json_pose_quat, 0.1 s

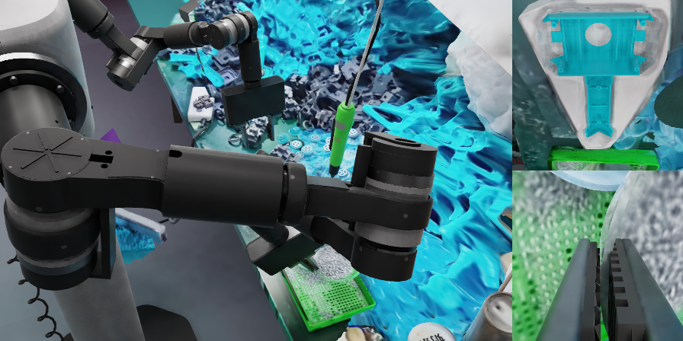R 428 -321 89, 52 -8 -85, 83 -15 53, 3. L 474 28 143, 0 -22 -97, 100 -3 1, 59. Camera 28 -897 1026, 31 65 -69, 90 -43 0
{"right": {"position": [0.428, -0.321, 0.089], "rotation": [0.207, 0.737, 0.618, 0.182], "gripper": 0.003}, "left": {"position": [0.474, 0.028, 0.143], "rotation": [0.082, 0.715, 0.690, -0.078], "gripper": 0.059}}

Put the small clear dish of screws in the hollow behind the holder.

{"right": {"position": [0.429, -0.323, 0.092], "rotation": [0.206, 0.731, 0.625, 0.182], "gripper": 0.000}, "left": {"position": [0.474, 0.029, 0.144], "rotation": [0.082, 0.714, 0.691, -0.078], "gripper": 0.060}}
